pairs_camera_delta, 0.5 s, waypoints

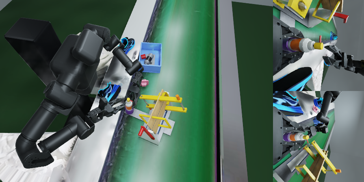R -92 81 1139, 68 -34 64, 68 63 -39, 36. L -59 114 1244, -34 93 -15, -93 -31 19, 53. Camera 1197, -1 -52 -86

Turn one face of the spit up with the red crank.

R: position x=+17 y=+35 z=-44 rotation rx=-8.9 ry=+3.0 rz=-4.4 grip=+7 | L: position x=+1 y=-1 z=-1 rotation rx=-0.3 ry=+0.0 rz=+0.0 grip=+23
